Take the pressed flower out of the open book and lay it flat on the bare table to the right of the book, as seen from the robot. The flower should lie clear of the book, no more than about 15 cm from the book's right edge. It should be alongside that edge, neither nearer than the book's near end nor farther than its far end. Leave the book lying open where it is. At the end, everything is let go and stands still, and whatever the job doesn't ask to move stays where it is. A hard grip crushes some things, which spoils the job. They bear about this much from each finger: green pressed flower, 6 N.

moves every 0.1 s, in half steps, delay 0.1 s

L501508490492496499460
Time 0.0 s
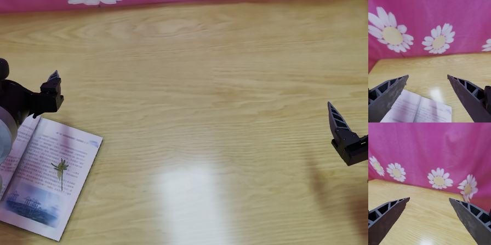C569 R565662327466526590594500535082e593626193 L438666338504561579600500496083e411646215

L502516480486494497460
L505524470479490494473e507506513
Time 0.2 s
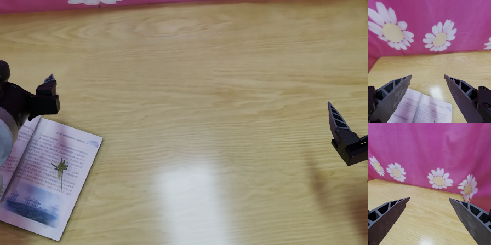C569 R565662327466526590594500535082e593626193 L438668336502564577600499497060e412647216

L502536462469484493492e481490524
L502540462466486497500
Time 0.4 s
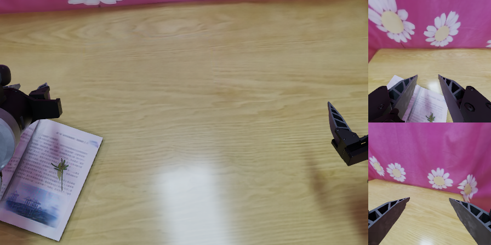C569 R565662327466526590594500535082e593626193 L438671332501571570600496503043e413647217

L501540466468486497500
L503544466468486495500e501502530
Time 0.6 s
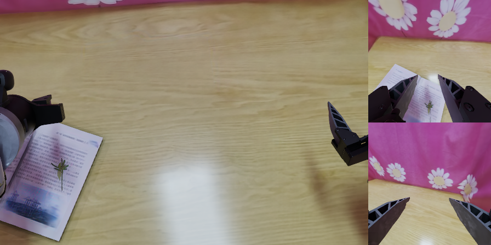C569 R565662327466526590594500535082e593626193 L438675328498580561599495509042e412647220

L505544468466486495500e495496534
L499546470466484495500
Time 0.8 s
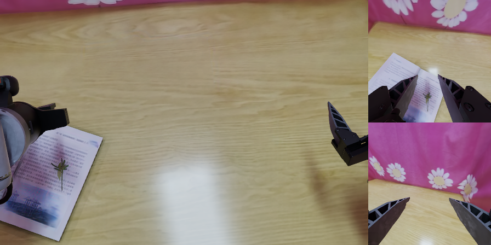C569 R565662327466526590594500535082e593626193 L439681324498587550599494515042e412647223

L501546474468484495500
L503550474466484495500e438448554
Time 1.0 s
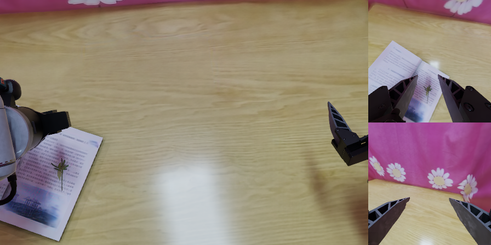C569 R565662327466526590594500535082e593626193 L439685321497592539597494522042e411646227

L492548475468486499500e432436557
L485528488482492502500
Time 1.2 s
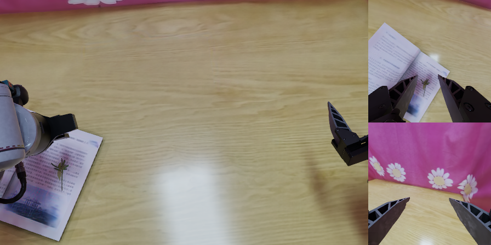C569 R565662327466526590594500535082e593626193 L441691317498596527596494528042e406642232

L493524491484494500500
L499528488482492496500e485476531
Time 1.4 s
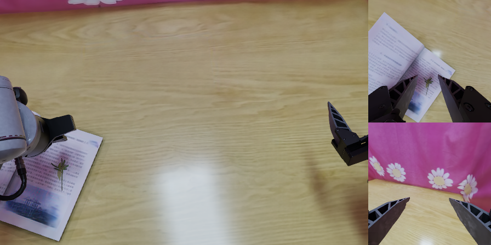C569 R565662327466526590594500535082e593626193 L440694316498598520595496531042e402638236

L493526489484492498500
L493520491486494501500
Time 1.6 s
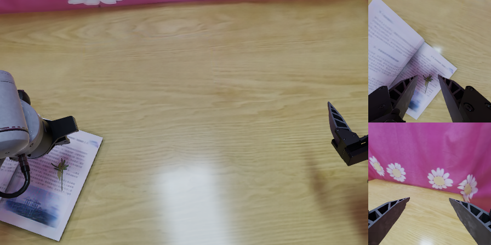C569 R565662327466526590594500535082e593626193 L440697314499599514594496534042e401636238

L499518494488494499500e491482525
L500514498490494499500
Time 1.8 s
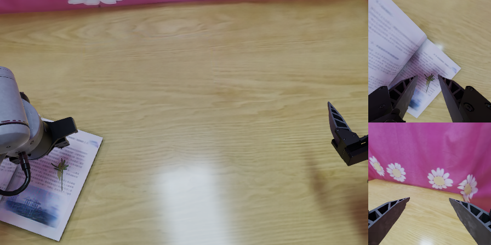C569 R565662327466526590594500535082e593626193 L440699313499600509593498536042e400635240

L494512497492496501500
L500514496492496499500e490480519
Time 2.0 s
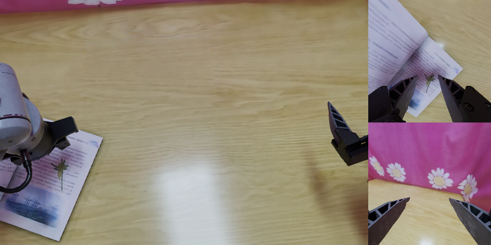C569 R565662327466526590594500535082e593626193 L439700313499600505592499538042e400633242

L503514494492496497500e486474521
L492510497494498501500
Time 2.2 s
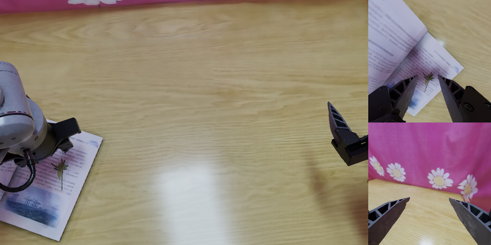C569 R565662327466526590594500535082e593626193 L440702312500600502592499539042e399632244

L494504499
hold
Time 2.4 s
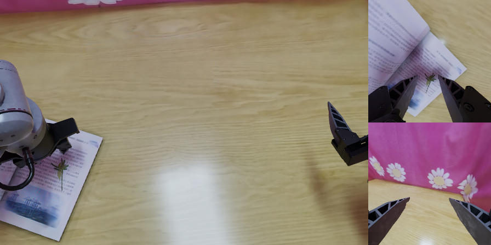C569 R565662327466526590594500535082e593626193 L439703312500600500592500540042e399631245

hold
hold
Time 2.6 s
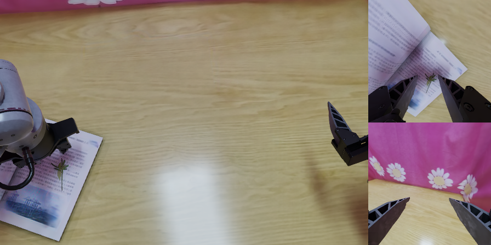C569 R565662327466526590594500535082e593626193 L439703312500600500592500540042e399631245

hold
L504504498500500500491
L509508495500498500491
L509506495500498500495
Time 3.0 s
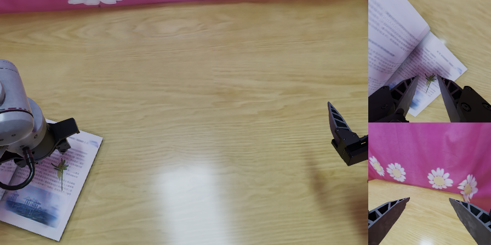C569 R565662327466526590594500535082e593626193 L440703312500600500591500540037e399631245

L509508493e485476513
L509510493e482470516
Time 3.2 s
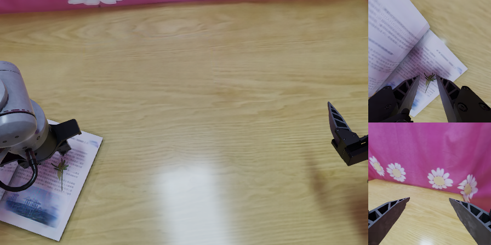C569 R565662327466526590594500535082e593626193 L441704311500600500591500541034e399630246

L496506496
L500506500
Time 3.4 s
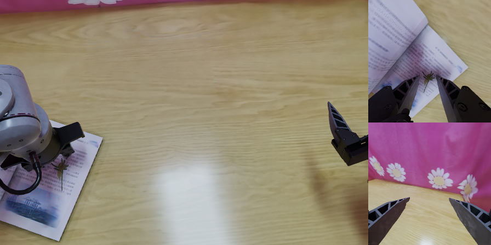C569 R565662327466526590594500535082e593626193 L441705310500600500591500541034e397628247

L502506500
L500506500e491480511
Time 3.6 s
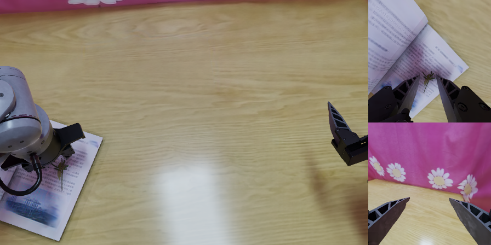C569 R565662327466526590594500535082e593626193 L441705310500600500591500541034e397627247

L500508500e488474515
L492504501
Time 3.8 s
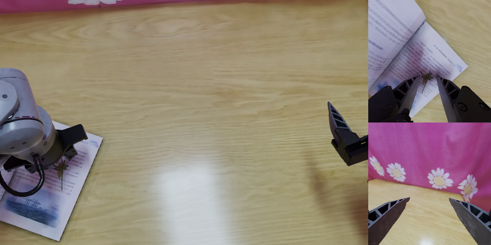C569 R565662327466526590594500535082e593626193 L442706310501600500591500541034e396626248

L496504502
L500506500
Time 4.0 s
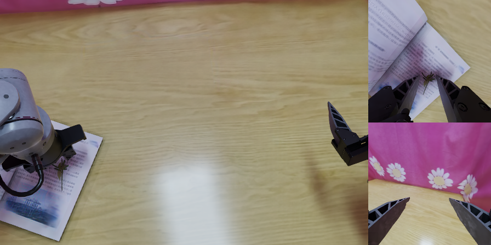C569 R565662327466526590594500535082e593626193 L442707310500600500591500541034e396625249

L500506500
L500500500
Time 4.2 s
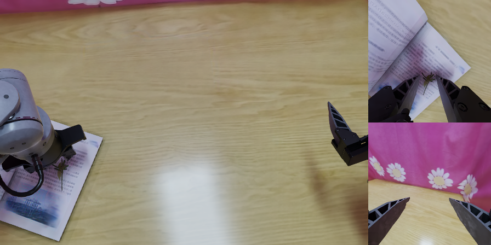C569 R565662327466526590594500535082e593626193 L442707310500600500591500541034e396625249

hold
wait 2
L500502500500500500483
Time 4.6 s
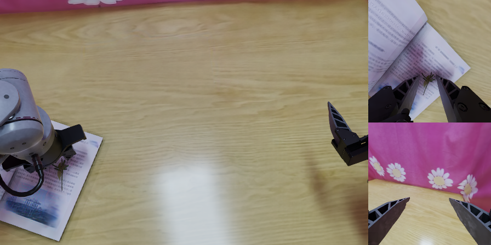C569 R565662327466526590594500535082e593626193 L442707310500600500591500541034e396625249

L500502500500500500483
L500502500500500500490
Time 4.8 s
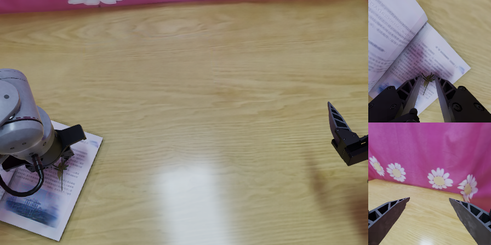C569 R565662327466526590594500535082e593626193 L442707310500600500591500541023e396625249

hold
hold
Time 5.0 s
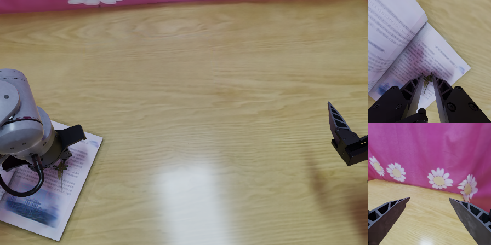C569 R565662327466526590594500535082e593626193 L442707310500600500591500541019e396625249

hold
L500496500
L500492500
L506478499e489474511
L512464497e486468515
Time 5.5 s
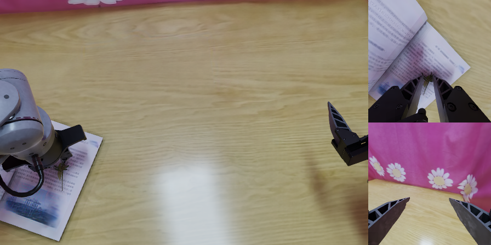C569 R565662327466526590594500535082e593626193 L442706310500600500591500541019e395624250

L506472503
L502488502
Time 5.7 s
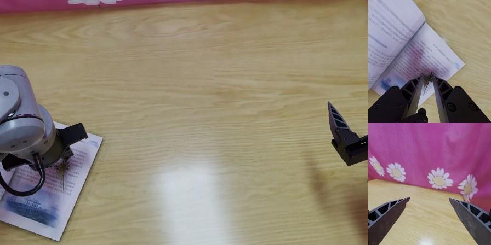C569 R565662327466526590594500535082e593626193 L443703310500600500591500541019e394621251

hold
hold
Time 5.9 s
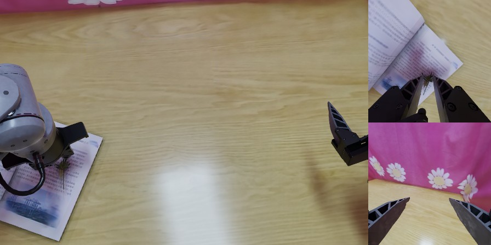C569 R565662327466526590594500535082e593626193 L444702310500600500591500541019e394621251

hold
L523492492
L546484485
L568490481
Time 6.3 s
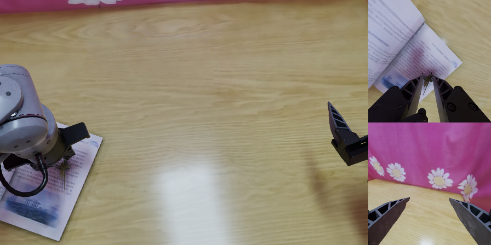C569 R565662327466526590594500535082e593626193 L446701309499600500591501542019e395621252

L572498479e519502530
L573502477e519498534
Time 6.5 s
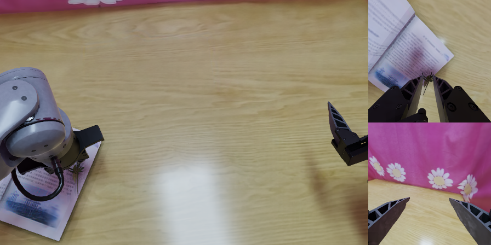C569 R565662327466526590594500535082e593626193 L452701307499600500591501542019e396622254

L558510484
L548518487
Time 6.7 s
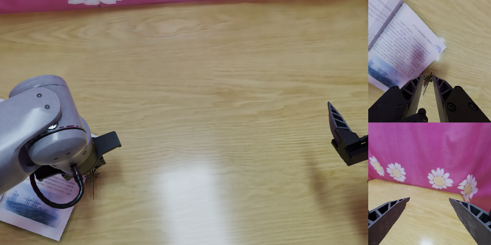C569 R565662327466526590594500535082e593626193 L459701305500600500591500542019e398622257

L537522488
L529520487e512496521
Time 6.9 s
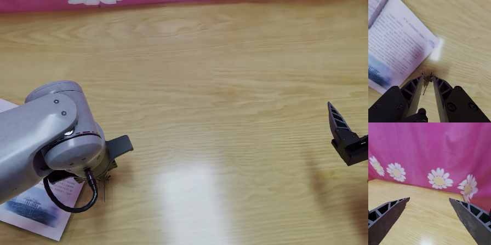C569 R565662327466526590594500535082e593626193 L463703304500600501591500541019e400624258

L523516490e508486523
L514510497
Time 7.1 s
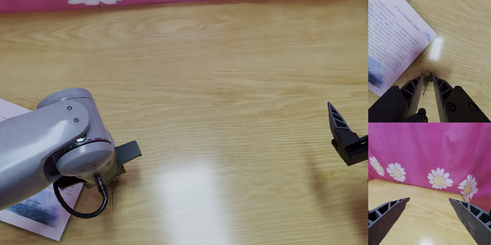C569 R565662327466526590594500535082e593626193 L466705302500600500591500541019e402624260

L512506499
L508508499
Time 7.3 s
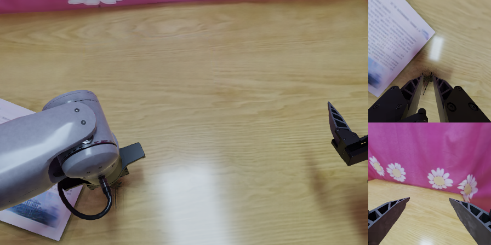C569 R565662327466526590594500535082e593626193 L467706302500600500591500541019e402623261

L506512499e503488514
L506516497e502486516
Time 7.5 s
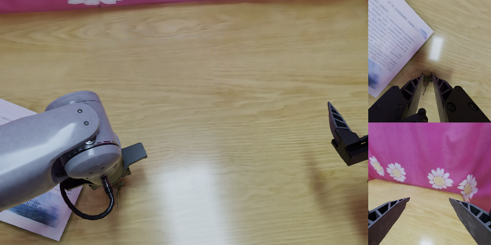C569 R565662327466526590594500535082e593626193 L468707302500600500591500541019e403623262

L502514502
L502510502
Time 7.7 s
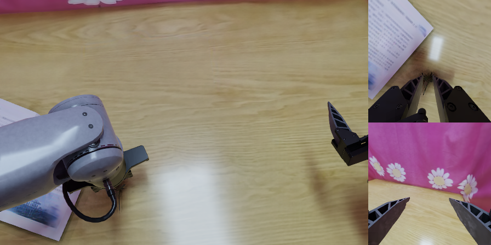C569 R565662327466526590594500535082e593626193 L469708301500600500591500541019e403622263

L502504500
hold
